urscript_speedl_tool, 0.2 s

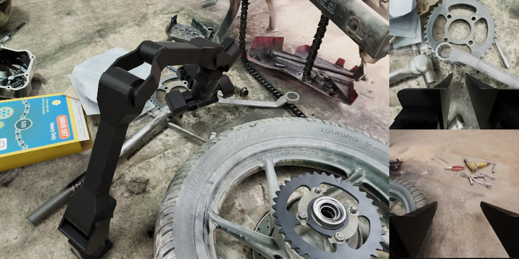R 619 421 103, 46 66 60, 79 2 -62, 86. L -1 648 730, -19 91 37, 88 0 47, 22. Camera 695, 0 71 70, 100 1 0

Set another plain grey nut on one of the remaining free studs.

speedl(in_tool([0.000, 0.000, 0.000, 0.00, 0.00, 0.00]), a=5) # right
rq_move(0) # right
speedl(in_tool([-0.001, -0.002, 0.018, -0.01, 0.01, 0.01]), a=5) # left
rq_move(184) # left
